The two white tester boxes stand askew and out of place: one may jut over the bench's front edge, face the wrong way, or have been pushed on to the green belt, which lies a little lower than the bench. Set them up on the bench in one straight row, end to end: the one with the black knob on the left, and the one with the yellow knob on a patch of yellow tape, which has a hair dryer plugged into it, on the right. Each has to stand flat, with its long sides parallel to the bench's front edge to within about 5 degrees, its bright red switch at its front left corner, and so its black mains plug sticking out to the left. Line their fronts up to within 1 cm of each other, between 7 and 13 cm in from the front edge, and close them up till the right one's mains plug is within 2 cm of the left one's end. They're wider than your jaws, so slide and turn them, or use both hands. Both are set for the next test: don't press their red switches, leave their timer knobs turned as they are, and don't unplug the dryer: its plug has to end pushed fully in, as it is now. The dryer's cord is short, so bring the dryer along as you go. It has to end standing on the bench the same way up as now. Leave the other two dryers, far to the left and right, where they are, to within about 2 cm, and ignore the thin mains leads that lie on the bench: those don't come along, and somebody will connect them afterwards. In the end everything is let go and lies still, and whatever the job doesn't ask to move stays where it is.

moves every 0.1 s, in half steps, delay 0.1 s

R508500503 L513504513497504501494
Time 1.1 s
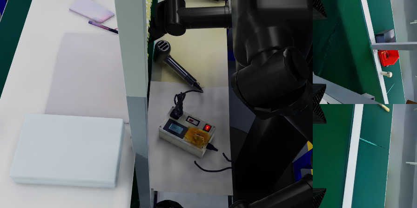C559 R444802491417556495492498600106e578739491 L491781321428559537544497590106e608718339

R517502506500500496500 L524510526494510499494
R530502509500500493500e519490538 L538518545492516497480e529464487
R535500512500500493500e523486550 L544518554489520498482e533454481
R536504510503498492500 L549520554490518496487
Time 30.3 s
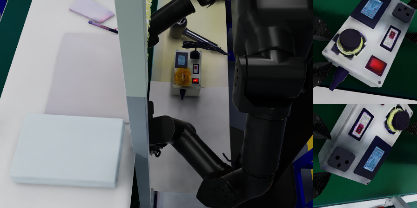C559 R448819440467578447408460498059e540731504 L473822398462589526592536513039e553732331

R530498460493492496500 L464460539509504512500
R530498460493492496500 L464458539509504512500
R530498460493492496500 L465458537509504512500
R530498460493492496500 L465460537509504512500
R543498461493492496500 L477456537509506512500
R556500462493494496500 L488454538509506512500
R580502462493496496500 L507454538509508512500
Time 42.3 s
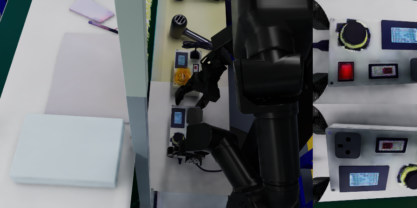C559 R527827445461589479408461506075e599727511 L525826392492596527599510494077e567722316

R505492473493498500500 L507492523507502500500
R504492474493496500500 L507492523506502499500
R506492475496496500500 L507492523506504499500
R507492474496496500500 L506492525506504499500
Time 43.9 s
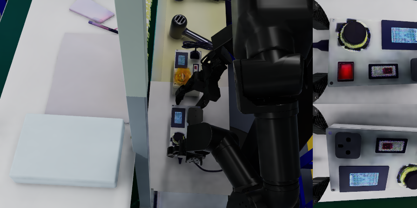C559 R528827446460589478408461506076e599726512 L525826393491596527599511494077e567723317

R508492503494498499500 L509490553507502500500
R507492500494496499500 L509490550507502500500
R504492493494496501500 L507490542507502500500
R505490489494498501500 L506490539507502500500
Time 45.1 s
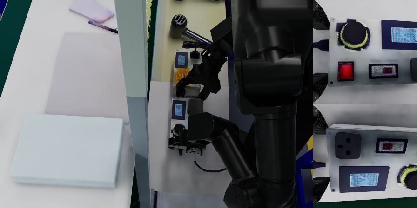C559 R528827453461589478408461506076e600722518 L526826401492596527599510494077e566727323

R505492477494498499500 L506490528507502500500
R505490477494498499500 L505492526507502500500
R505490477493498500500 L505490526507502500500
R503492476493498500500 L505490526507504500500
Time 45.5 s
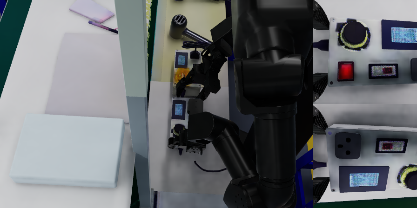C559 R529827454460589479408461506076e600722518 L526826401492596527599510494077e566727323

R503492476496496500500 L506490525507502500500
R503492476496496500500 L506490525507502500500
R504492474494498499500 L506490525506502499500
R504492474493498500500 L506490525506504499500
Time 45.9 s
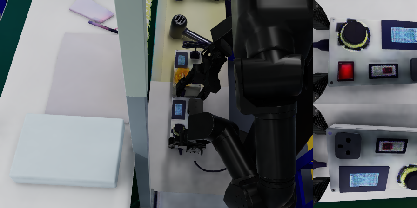C559 R529827454461589479408461506076e600722518 L526826401491596527599510494077e566727323

R504492474493498500500 L506490525506504499500
R504492474494498499500 L506490525507502500500
R504492474494496499500 L506490525506502501500
R504492474494496499500 L506490525507504500500
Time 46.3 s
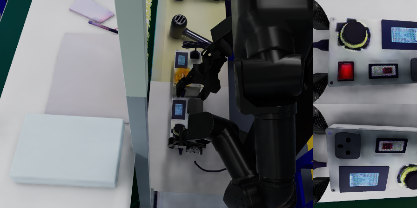C559 R528827454461589479408461506076e600722518 L526826401491596527599510494077e566727323

R504492474494498501500 L506490525507504500500
R504492474494498501500 L506490525506502499500
R506492475493498500500 L506490525506502499500
R506492475494498499500 L506490525506502499500
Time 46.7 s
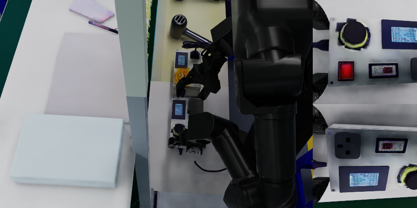C559 R528827454460589479408461506076e600722518 L526826401492596527599510494077e566727323

R506490475494496499500 L506490525507504500500
R504490474494496499500 L506490525506502501500
R504492474493496500500 L504490524506502501500
R504492474494498501500 L504490524506502499500
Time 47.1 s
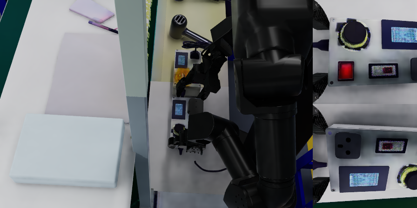C559 R529827454461589478408461506076e600722518 L526826401491596527599511494077e566727323

R504492474496498500500 L504490524506502499500
R504492474494498499500 L504490524506502499500
R504492474493498500500 L504492524507502500500
R504492474493496500500 L504492524507502500500
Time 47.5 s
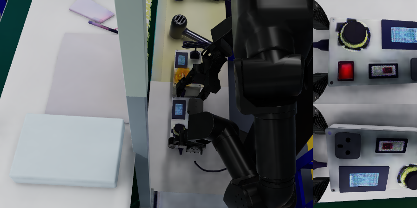C559 R529827454460589479408461506076e600722518 L526826401492596527599510494077e566727323

R504490474494496499500 L504490524506504501500
R504490474494496499500 L504490524504504500500
R504492474493498500500 L504490524504504500500
R504492474494498501500 L504490524506502499500
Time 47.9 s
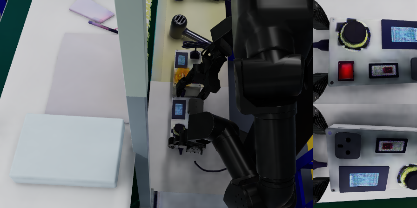C559 R529827454461589479408461506076e600722518 L526826401492596527599511494077e566727323

R504492474494496501500 L506490525507502500500
R504492474494496499500 L506490525507502500500
R504492474494498499500 L504490524507502500500
R504490474494498499500 L504490524506502499500
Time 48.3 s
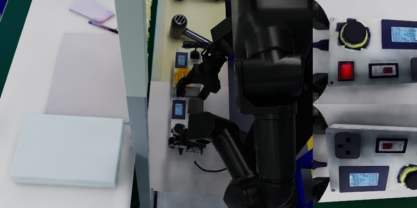C559 R528827454461589479408461506076e600722518 L526826402492596527599510494077e566727323

R504490474493498500500 L504490524506502499500
R504490474493498500500 L504490524507502500500
R504492474494496501500 L504490524506502501500
R504492474496496500500 L504490524506502501500
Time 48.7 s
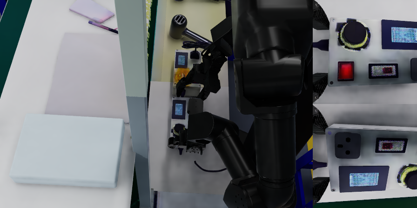C559 R529827454460589479408461506076e600722518 L526826402492596527599510494077e566727323

R504492474494496499500 L504490524506504499500
R504492474493498500500 L504490524506502499500
R504490474493498500500 L504490524506502501500
R504490474494498499500 L504492524506502501500
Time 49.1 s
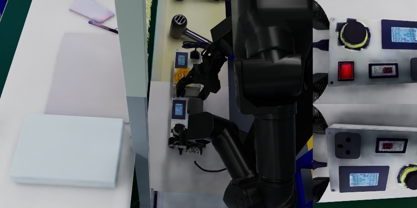C559 R529827454460589479408461506076e600722518 L526826402492596527599510494077e566727323

R504490474494498499500 L504490524506502499500
R504492474493498500500 L504490524506504499500
R504492474494498501500 L504490524506502499500
R504492474494496501500 L504490524506502501500
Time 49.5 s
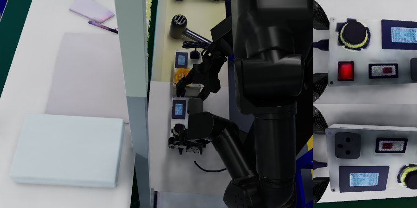C559 R529827454461589479408461507076e600722518 L526826402492596527599510494077e566727323

R504492474494496499500 L504492524506502501500
R504492474494496499500 L504490524507502500500
R504492474494496499500 L504490524506504499500
R504490474493498500500 L504490524506504499500
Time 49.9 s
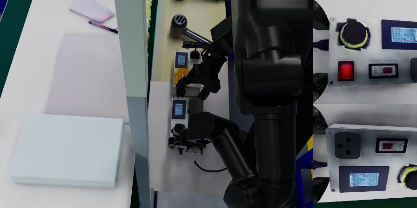C559 R529827454461589479408461506076e600722518 L526826402492596527599510494077e566727323

R504490474493498500500 L504490524506502501500
R504490474493496500500 L504492524506502501500
R504490474496496500500 L504490524507502500500
R504490474496498500500 L504490524506502499500
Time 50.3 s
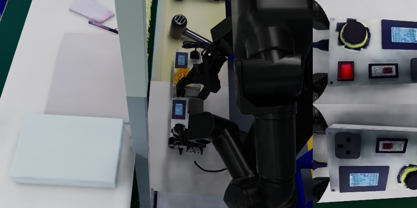C559 R529827454461589479408461506076e600722518 L526826402492596527599510494077e566727323

R504492472493498500500 L504490524506502499500
R504492472493498500500 L504490524504502500500
R505492473493496500500 L504490524506504501500
R505490473493496500500 L504490524507504500500
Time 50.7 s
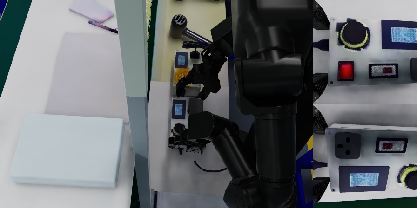C559 R529827454460589479408461506076e600722518 L526826402492596527599510494077e566727323

R505490473494498499500 L504490524507502500500
R505490473494498499500 L504490524506502499500
R502490473493498500500 L504490524506502499500
R502492473493496500500 L504490524504502500500
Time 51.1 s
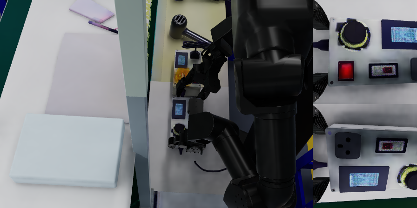C559 R529827454461589479408461506076e600722518 L526826402492596527599510494077e566727323

R504492474493496500500 L504492524506502501500
R504492474493496500500 L504492524507502500500
R504492474494498499500 L504490524507502500500
R504490474494498499500 L504490524506504499500
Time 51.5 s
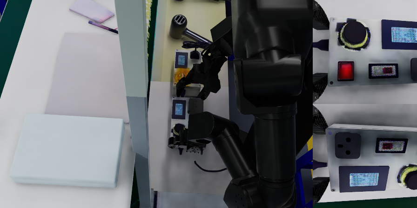C559 R529827454461589478408461506076e600722518 L526826402492596527599510494077e566727323

R504490474496498500500 L504490524506504499500
R504492474494498501500 L504490524506502501500
R504492472493498500500 L504490524506502501500
R505492473493496500500 L504490524507502500500
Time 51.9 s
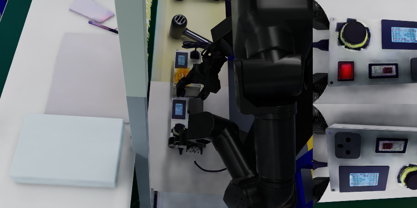C559 R529827454460589479408461506076e600722518 L526826402491596527599511494077e566727323

R505492473494496499500 L504490524506502499500
R505492473494496499500 L504490524506504499500
R505492473493498500500 L504490524506504499500
R505492473493498500500 L504490524506502501500
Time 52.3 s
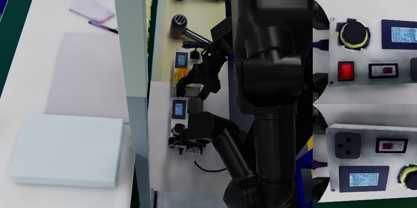C559 R529827454460589479408461506076e600722518 L526826402492596527599510494077e566727323

R505490473494498499500 L504490524506502501500
R504490474494496499500 L504490524506502501500
R502492473493498500500 L504490524507502500500
R504492472493498500500 L504490524506504499500
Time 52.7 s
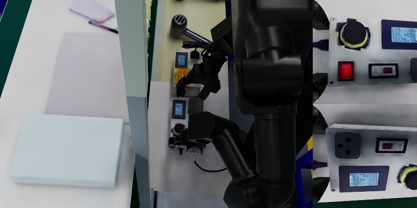C559 R529827454461589479408461506076e600722518 L526826402491596527599510494077e566727323

R505492473493496500500 L504490524506504499500
R504492474494496499500 L504490524506502501500
R505492473494496499500 L504490524506502501500
R505490473494498499500 L504490524507502500500
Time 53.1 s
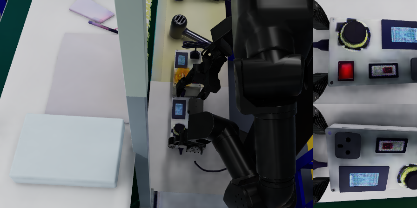C559 R529827454461589479408461506076e600722518 L526826402491596527599511494077e566727323

R505490473493498500500 L504490524506502499500
R504490472493498500500 L504490524506504499500
R504490474493498500500 L504490524506504499500
R502492473493496500500 L504490524506502501500
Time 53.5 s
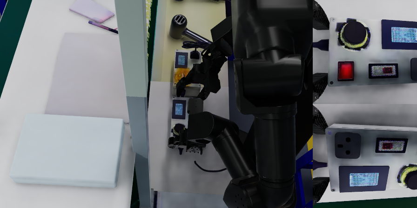C559 R529827454461589479408461506076e600722518 L526826402492596527599510494077e566727323

R502492473494496499500 L504490524506502501500
R504492474496496500500 L504490524506502501500
R505490473494498501500 L504490524507502500500
R505490473493498500500 L504490524506502499500
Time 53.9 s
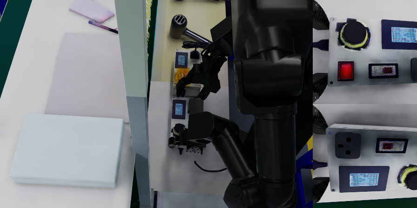C559 R529827454461589479408461506076e600722518 L526826402491596527599510494077e566727323

R505492473493498500500 L504490524506504499500
R505492473494498499500 L504490524504504500500
R505492473494496499500 L504490524506502501500
R505492473494496499500 L504490524507502500500
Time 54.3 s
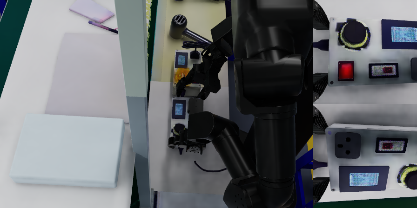C559 R529827454460589479408461506076e600722518 L526826402492596527599511494077e566727323

R505492473493498500500 L504490524507502500500
R505490473493498500500 L504490524507502500500
R505490473493496500500 L504490524506502499500
R505492473494496499500 L504490524506504499500
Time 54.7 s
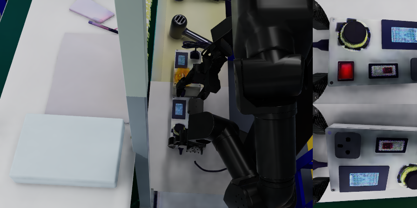C559 R529827454460589479408461506076e600722518 L526826402492596527599510494077e566727323

R504492472494496499500 L502490523504504500500
R504490472493498500500 L504490524506502501500
R505490473493498500500 L504490524507502500500
R505490473493498500500 L504490524507502500500
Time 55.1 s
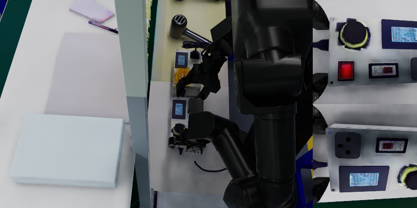C559 R529827454460589479408461506076e600722518 L526826402492596527599510494077e566727323

R505490473494498499500 L502490523507502500500
R504490472494498499500 L502490523504502500500
R503492480493498500500 L502490515504502500500
R503492488493496500500 L500492507507502500500
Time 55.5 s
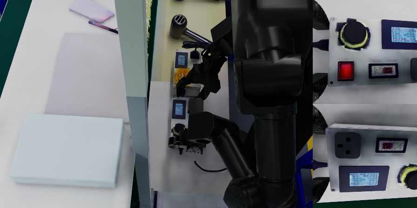C559 R529827454461589478408461507076e600722518 L526826402492596527599510494077e566727322

R503484499496496500500 L498486496507502500500
R501476510 L495480485
R498456511 L495464481
R498442511 L497450479
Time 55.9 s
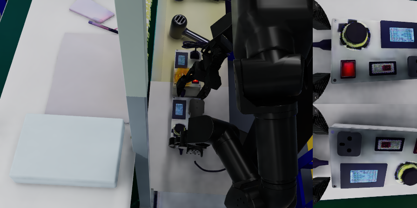C559 R529822455461589476408462506076e600719522 L526823400493595530599510493077e567724318

R489426503 L504434482
R483422504 L510426480
R477438502 L511440483
R479458503 L507456488
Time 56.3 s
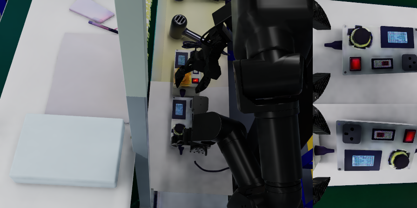C559 R527810456461589476408462506076e600716525 L528811397493595530599510493077e567719313

R486480503 L501478491
R491490504 L495490497
R496498502 L495498497
L495498497
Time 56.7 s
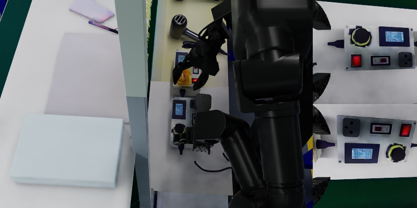C559 R525807456461589476408462506076e600715526 L530807396493595530599510493077e568716311

L492498497
L492498497
L494498499
hold
hold
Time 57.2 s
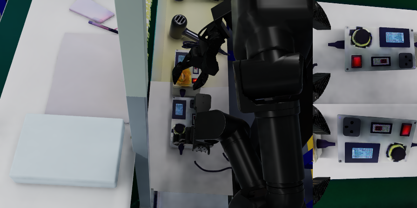C559 R524806456461589476408461506076e600716526 L529807395492595530599510493077e568716311

hold
hold
hold
hold
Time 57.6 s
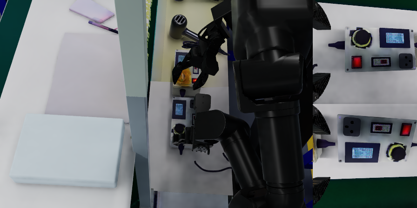C559 R524806456461589476408461506076e600715527 L529807395492595530599510493077e567716311

hold
hold
hold
hold
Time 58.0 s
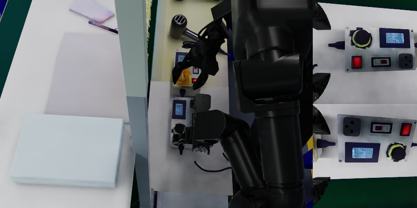C559 R524806456461589476408461506076e600715527 L529807395492595530599510493077e567716311

hold
hold
hold
hold
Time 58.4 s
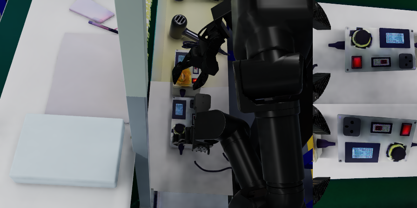C559 R524806456461589476408461506076e600715527 L529807395492595530599510493077e567716311

done
